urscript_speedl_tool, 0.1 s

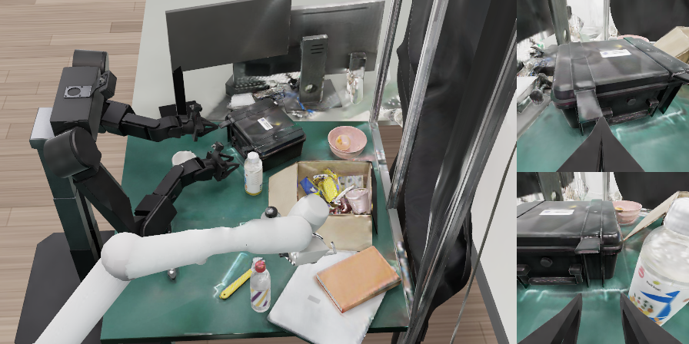R -90 1666 1651, 81 28 51, 53 1 -85, 38. L -164 1640 1814, 93 26 26, 28 -1 -96, 0. Camera 1769, 0 72 69, 100 0 0

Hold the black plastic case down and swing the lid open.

speedl(in_tool([-0.007, -0.064, 0.043, 0.18, -0.05, -0.08]), a=5) # right
rq_move(160) # right
speedl(in_tool([-0.002, -0.062, 0.019, 0.15, 0.01, -0.02]), a=5) # left
rq_move(255) # left
